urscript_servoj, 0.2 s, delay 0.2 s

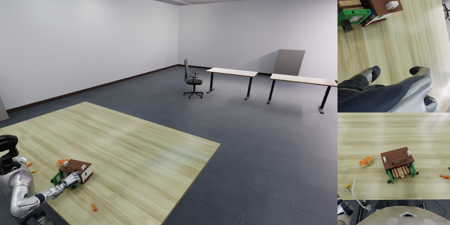R joints 51 -73 -14 -42 -14 20 -42, 242 -252 214, 72 29 -63, 69 -20 70, 41, tips -2 69 136, 0 124 134, -12 81 87, -26 81 86, -39 85 77. L joints -9 27 47 24 51 50 -11, 160 497 45, 49 13 -86, -27 96 -1, 33, tips 1 74 135, 1 122 135, 12 82 88, 27 82 88, 40 85 79. Camera -206 -1270 1109, 76 50 -41, 55 -84 0
servoj([0.8863, -1.2816, -0.2417, -0.7414, -0.2508, 0.3561, -0.7352]) # right
rq_move(140) # right
set_thumb([-0.002, 0.069, 0.136]) # right
set_index([0.000, 0.124, 0.134]) # right
set_middle([-0.012, 0.081, 0.087]) # right
set_ring([-0.026, 0.081, 0.086]) # right
set_little([-0.039, 0.085, 0.077]) # right
servoj([-0.1647, 0.4687, 0.8170, 0.4191, 0.8855, 0.8662, -0.1988]) # left
rq_move(161) # left
set_thumb([0.001, 0.074, 0.135]) # left
set_index([0.001, 0.122, 0.135]) # left
set_middle([0.012, 0.082, 0.088]) # left
set_ring([0.027, 0.082, 0.088]) # left
set_little([0.040, 0.085, 0.079]) # left

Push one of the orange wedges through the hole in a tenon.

rq_move(131) # right
set_index([0.000, 0.123, 0.134]) # right
set_middle([-0.011, 0.081, 0.086]) # right
servoj([-0.2320, 0.4724, 0.8581, 0.6014, 0.8553, 0.7774, -0.0589]) # left
rq_move(150) # left
set_thumb([0.001, 0.074, 0.134]) # left
set_little([0.040, 0.086, 0.079]) # left
